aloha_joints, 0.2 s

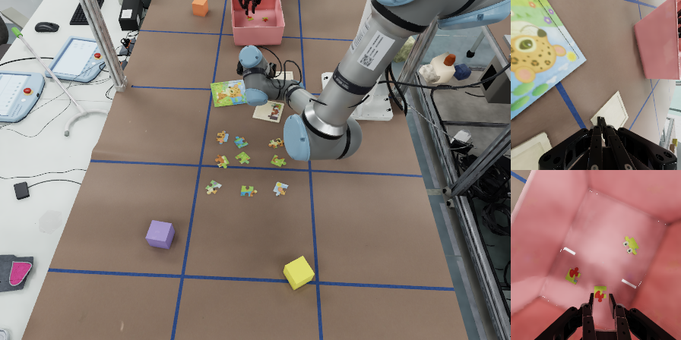R joints 52 -89 95 -65 123 -72, 459 -538 42, 0 0 -100, 87 50 0, 35. L joints -28 -135 -67 -143 -132 -59, 346 -33 24, -28 -51 -82, -38 -72 58, 5. Camera 397 1098 1017, 0 -57 -82, -100 -3 2
[-0.481, -2.349, -1.173, -2.488, -2.301, -1.028, 0.06, 0.914, -1.561, 1.666, -1.127, 2.145, -1.254, 0.40]

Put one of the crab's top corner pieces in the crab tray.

[-0.481, -2.349, -1.174, -2.488, -2.301, -1.028, 0.06, 0.885, -1.548, 1.601, -1.060, 2.130, -1.220, 0.39]
